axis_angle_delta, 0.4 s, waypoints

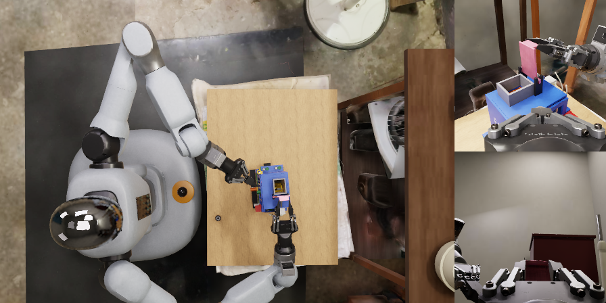R 552 -48 362, 4 91 42, 100 -4 1, 31. L 470 15 305, 67 -58 -48, -65 -76 2, 0. Camera 343 132 1992, 2 1 -100, 99 -12 2

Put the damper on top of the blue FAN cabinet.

right position: 0.1 0.4 0.1; rotation: -0.98 -0.09 0.15 3.2; gripper: 0.0
left rotation: -0.15 0.79 0.59 0.1
